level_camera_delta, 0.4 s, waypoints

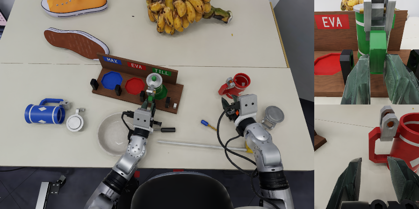R 241 614 285, -25 35 90, 97 1 26, 33. L -21 618 282, 24 -1 97, 97 1 -24, 14. Camera 678, 0 92 39, 100 0 0

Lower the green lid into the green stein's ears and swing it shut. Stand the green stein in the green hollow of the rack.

R499501499500500500499 L506508498499502501486
